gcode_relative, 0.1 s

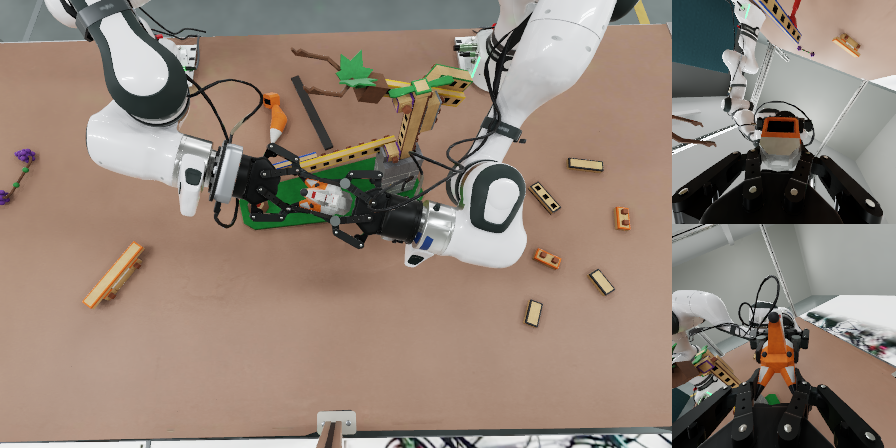R 570 -22 393, 13 92 -36, 89 -27 -37, 56. L 587 -4 417, -25 -96 14, 89 -28 -37, 53. Camera 867 30 1046, -34 -1 -94, 2 100 -2

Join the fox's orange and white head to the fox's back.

T1 G91 G1 X-1.1 Y-0.1 Z-1.0 A0.0 B0.0 C0.0 S70.3
T2 G91 G1 X0.4 Y0.1 Z0.0 A0.0 B0.0 C0.0 S12.3
